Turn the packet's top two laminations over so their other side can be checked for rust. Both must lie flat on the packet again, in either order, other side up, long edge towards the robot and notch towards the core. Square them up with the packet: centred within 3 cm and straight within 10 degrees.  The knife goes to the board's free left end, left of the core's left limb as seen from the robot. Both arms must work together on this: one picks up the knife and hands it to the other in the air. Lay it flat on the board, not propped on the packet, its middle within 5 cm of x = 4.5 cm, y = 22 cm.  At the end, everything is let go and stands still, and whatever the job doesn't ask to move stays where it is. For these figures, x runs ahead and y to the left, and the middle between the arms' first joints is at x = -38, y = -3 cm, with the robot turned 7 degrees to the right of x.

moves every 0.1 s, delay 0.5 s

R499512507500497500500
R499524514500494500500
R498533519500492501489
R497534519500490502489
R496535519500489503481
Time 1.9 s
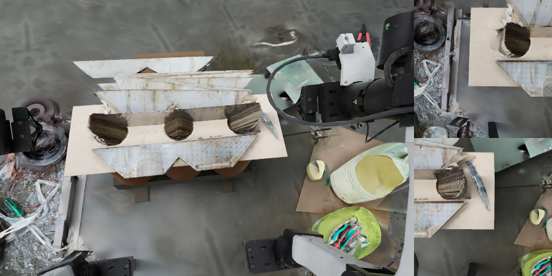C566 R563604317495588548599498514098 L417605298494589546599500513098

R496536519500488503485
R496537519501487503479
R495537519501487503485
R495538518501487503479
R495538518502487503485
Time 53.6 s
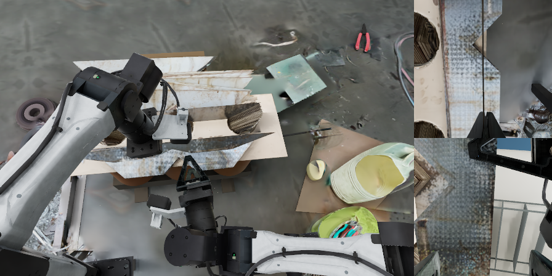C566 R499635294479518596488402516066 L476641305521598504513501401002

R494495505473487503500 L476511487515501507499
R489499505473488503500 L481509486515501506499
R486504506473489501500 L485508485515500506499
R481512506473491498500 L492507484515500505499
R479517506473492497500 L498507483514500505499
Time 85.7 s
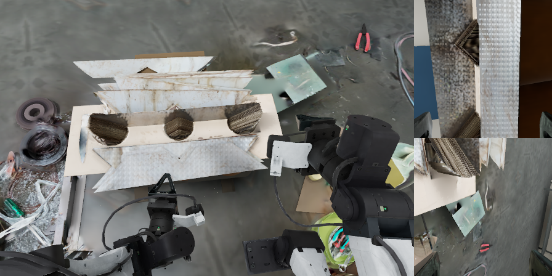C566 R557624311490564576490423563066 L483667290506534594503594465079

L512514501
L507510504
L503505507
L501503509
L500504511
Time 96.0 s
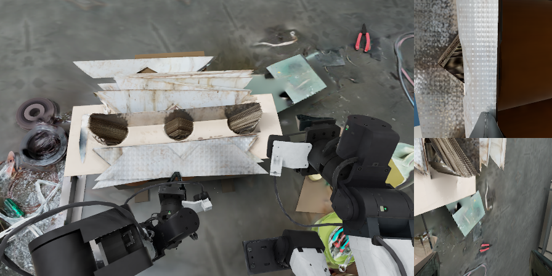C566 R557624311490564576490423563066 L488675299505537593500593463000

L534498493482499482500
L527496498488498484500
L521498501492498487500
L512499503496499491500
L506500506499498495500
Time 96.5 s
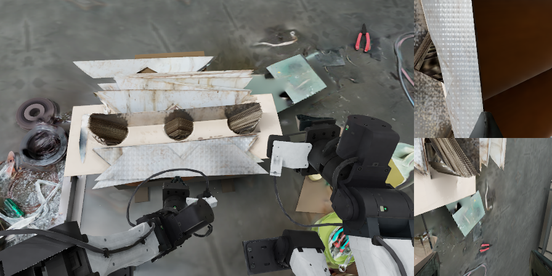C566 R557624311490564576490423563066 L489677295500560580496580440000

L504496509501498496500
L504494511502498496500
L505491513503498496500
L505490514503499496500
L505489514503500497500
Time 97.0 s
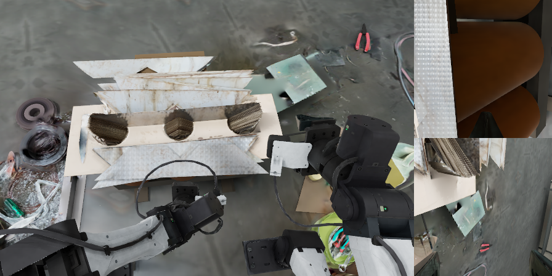C566 R557624311490564576490423563066 L497680293508572569504569428000

L505489514503500497500
L505489513504500497500
L505489513504500497500
L505489510503500498500
L505490508503500498500
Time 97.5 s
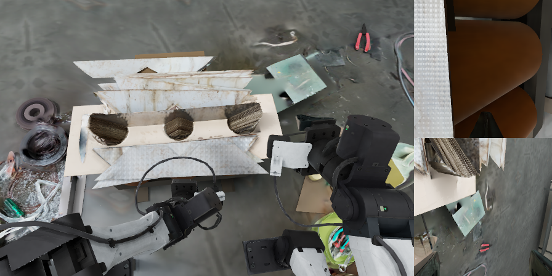C566 R557624311490564576490423563066 L496681295508573568506568427000

L505490507503500498500
L504491506503500498500
L504491507503500498500
L503491507503499498500
L504491506503499498500
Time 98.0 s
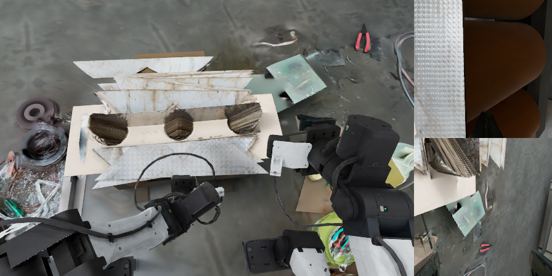C566 R557624311490564576490423563066 L496680297508573568507568427000

L503492504503499499500
L502493504
L501494503
L500495502
L500495502
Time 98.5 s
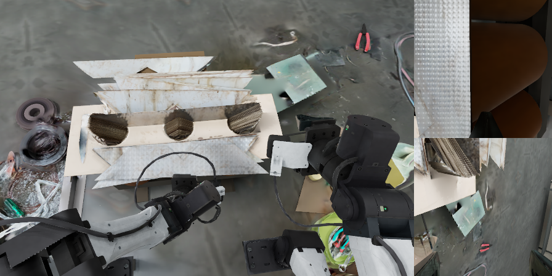C566 R557624311490564576490423563066 L497680298509573568507568427000

L500496502
L501496501
L501497500
L501498500
hold
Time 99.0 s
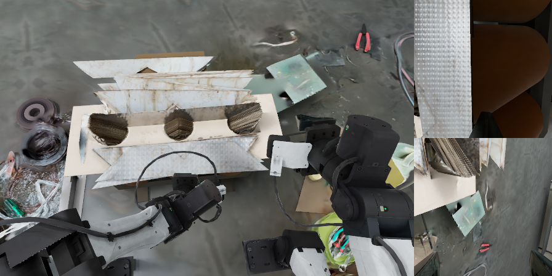C566 R557624311490564576490423563066 L497679298509572569507569428000

hold
hold
L502497492
L503496483
L501489475500500499520
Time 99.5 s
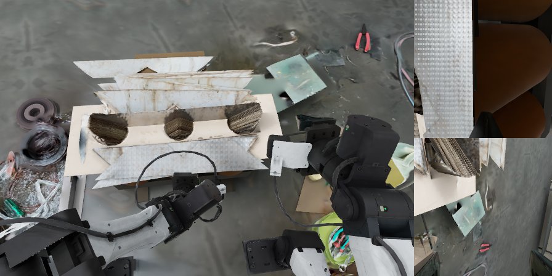C566 R557624311490564576490423563066 L497679299508571570508570429000

L499486469499499499520
L495479470499498499533
L494474471499497499521
L497482483499497497510
L502491494500497496500
L499503498499497499500
L497507496
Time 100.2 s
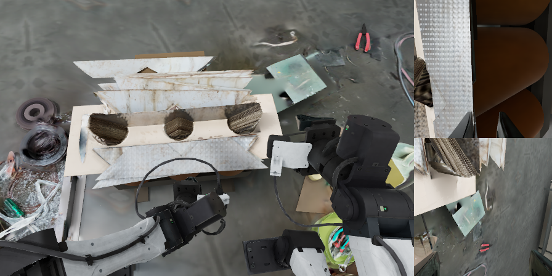C566 R557624311490564576490423563066 L498672291510570571505570429025

L497507496
L498507496
L499507498
L499506498
L499506498
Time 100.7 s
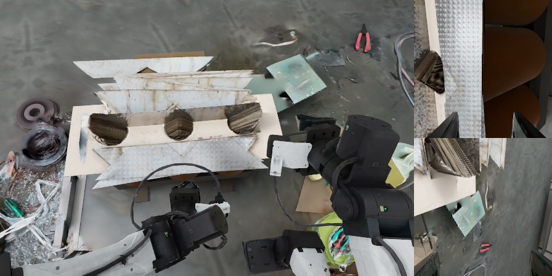C566 R557624311490564576490423563066 L498665287510569572508571430040

L499504499
L500503499
L500502499
hold
hold
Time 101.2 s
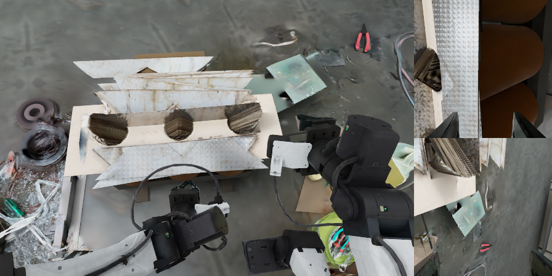C566 R557624311490564576490423563066 L497666286509570571509571430040

hold
hold
hold
hold
hold
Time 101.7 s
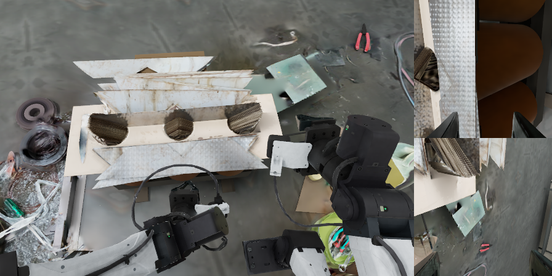C566 R557624311490564576490423563066 L497666286508570571508570429040

hold
hold
hold
hold
hold
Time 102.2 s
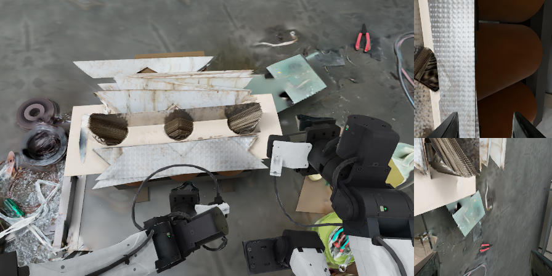C566 R557624311490564576490423563066 L497667286509570571508570429040

hold
hold
hold
hold
hold
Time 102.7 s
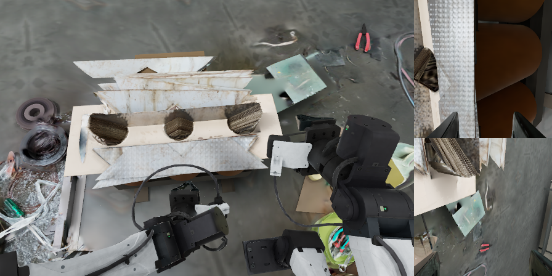C566 R557624311490564576490423563066 L497667286509570571508570429040

done
